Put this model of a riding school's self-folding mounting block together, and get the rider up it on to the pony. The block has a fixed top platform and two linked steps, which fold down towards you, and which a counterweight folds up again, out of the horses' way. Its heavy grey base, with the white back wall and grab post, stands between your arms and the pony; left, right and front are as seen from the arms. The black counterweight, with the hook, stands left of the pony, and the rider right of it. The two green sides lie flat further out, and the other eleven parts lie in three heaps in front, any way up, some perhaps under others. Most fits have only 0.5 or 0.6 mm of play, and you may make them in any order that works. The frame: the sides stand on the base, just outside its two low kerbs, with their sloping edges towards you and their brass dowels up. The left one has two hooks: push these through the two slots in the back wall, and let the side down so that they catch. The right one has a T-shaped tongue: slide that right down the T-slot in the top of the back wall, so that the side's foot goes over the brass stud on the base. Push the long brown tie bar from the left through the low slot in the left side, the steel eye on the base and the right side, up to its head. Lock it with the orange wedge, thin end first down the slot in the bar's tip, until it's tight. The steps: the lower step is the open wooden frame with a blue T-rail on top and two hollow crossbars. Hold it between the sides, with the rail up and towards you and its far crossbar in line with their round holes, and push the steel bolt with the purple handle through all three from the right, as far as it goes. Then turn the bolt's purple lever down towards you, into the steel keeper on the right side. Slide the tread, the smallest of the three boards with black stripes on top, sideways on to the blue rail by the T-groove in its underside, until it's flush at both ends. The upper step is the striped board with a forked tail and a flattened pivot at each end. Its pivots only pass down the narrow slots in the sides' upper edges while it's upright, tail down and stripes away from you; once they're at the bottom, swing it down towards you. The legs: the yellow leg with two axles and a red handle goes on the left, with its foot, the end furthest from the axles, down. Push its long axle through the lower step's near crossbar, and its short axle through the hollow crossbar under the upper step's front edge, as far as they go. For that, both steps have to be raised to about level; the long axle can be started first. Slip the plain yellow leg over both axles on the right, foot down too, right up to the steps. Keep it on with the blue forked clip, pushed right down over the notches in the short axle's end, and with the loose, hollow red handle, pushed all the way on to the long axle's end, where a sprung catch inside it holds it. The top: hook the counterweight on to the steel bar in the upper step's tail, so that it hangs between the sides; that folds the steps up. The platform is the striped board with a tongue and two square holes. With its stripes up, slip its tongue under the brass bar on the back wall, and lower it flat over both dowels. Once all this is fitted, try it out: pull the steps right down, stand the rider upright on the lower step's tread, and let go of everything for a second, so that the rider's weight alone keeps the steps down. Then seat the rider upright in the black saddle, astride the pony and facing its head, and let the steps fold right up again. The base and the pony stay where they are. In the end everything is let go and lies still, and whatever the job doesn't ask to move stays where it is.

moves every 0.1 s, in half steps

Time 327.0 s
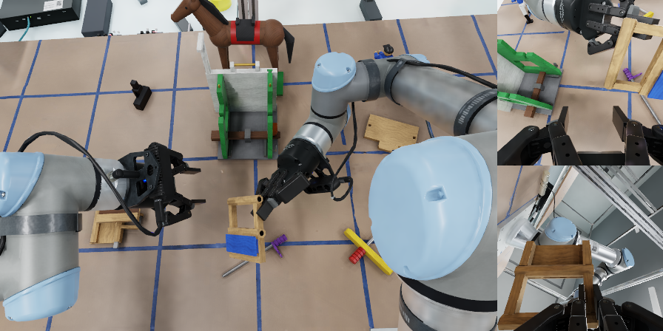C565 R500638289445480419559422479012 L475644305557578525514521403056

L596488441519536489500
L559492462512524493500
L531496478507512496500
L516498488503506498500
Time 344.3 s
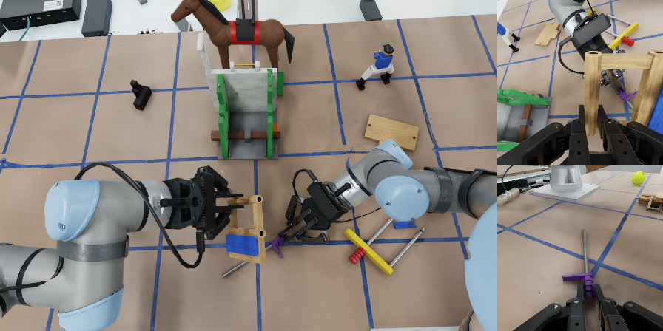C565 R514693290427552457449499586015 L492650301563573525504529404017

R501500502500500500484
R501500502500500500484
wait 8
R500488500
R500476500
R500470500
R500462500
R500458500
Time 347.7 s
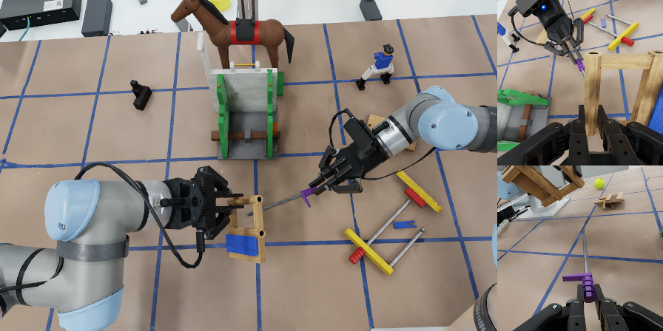C565 R535676318422549460468523592015 L492650301563573525504529404017

R654466634458534491490
R666462627457534492490
R657464607460532495490
R635470584468526495490
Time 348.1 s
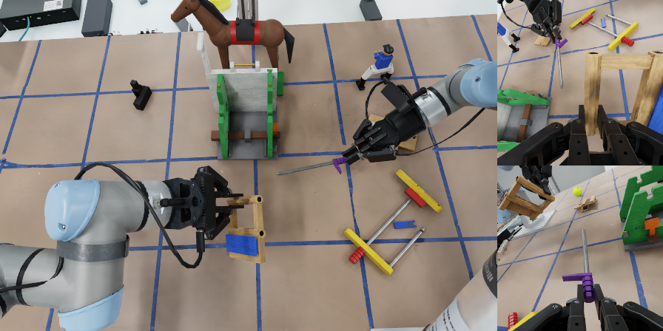C565 R554672334418545464482541590015 L492650301563573525504529404017

R598478560476518498490
R561486535486512499490
R533494518493506499490
R516498507
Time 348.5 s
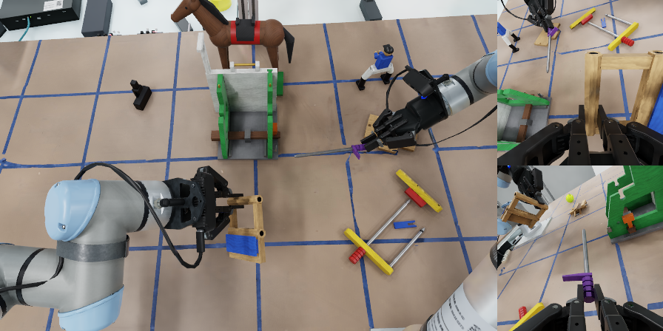C565 R563670339416543465488548587015 L492650301563573525504529404017

R506500503
hold
hold
hold
R491514517492506498490
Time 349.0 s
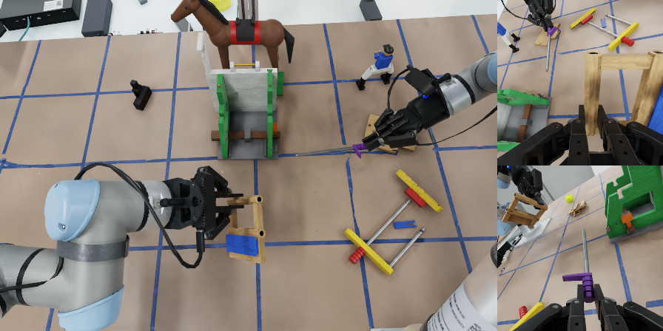C565 R564670340416543465488548587015 L492650301563573525504529404017

R465546552477518497490
R439576587462528494490
R430586595459530496490
R441570575468524495490
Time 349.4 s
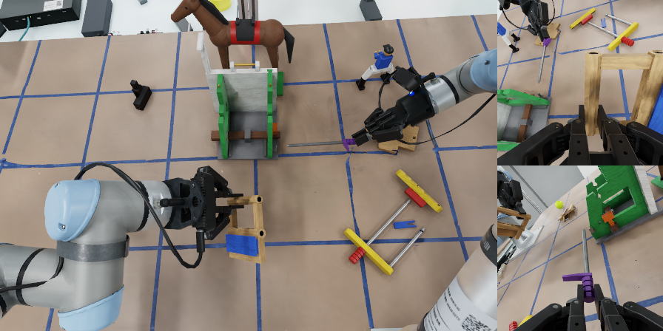C565 R559676347414540468497558581015 L492650301563573525504529404017

R460548550478516498490
R476526527488508500490
R487512514495504498490
R492506507
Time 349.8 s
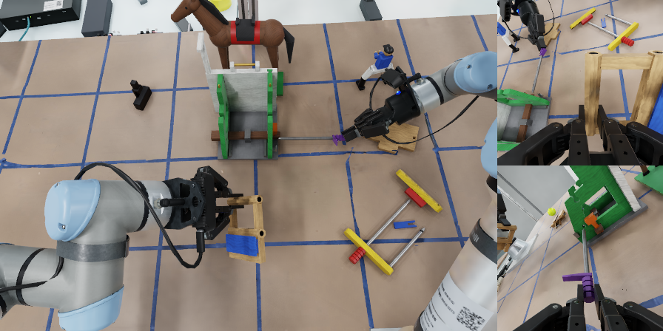C565 R555681352413538470502564577015 L492650301563573525504529404017

R495502503
R497502502
hold
hold
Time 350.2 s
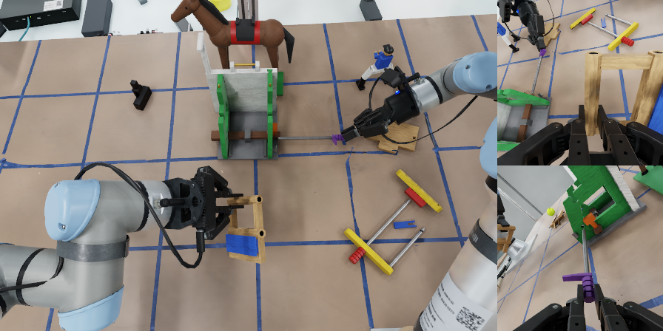C565 R555681352413539470502564577015 L492650301563573525504528404017

L498504505499500503490
L495514516499498510490
L491532533495496519490
L484550553493492532490
L480570574488488544490
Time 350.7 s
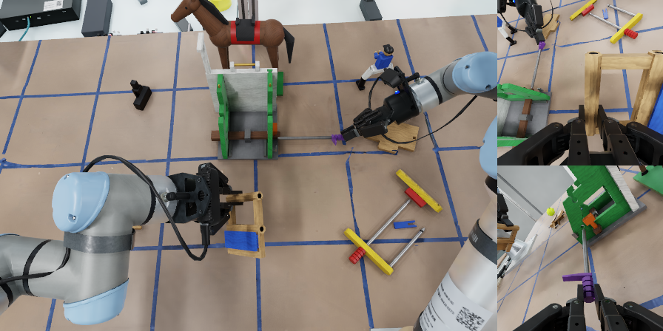C565 R555681352413539470502564577015 L491654304558578524504527404017

L475586590488486555490
L472598605489484566490
L473604614493482573490
L475606622496482578490
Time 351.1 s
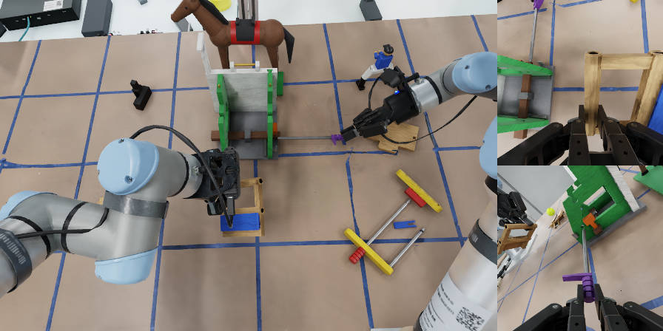C565 R555681352413539470502564577015 L488665316534591523503523403017

L480602624501482580490
L487594620506484579490
L495584613511486576490
L504572601514490570490
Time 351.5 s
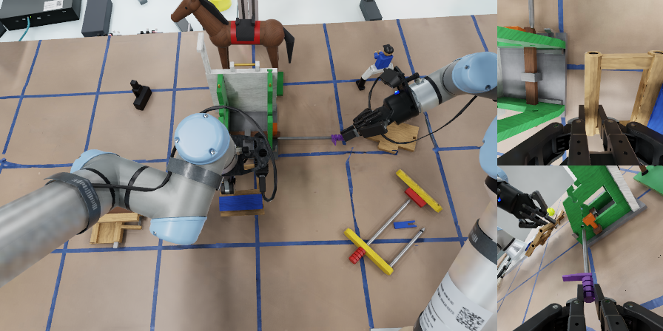C565 R555681352413539470502564577015 L486677330502597525502525403017

L510558586515492563490
L513544571515494551490
L512532550512496537490
L510520534508498523490
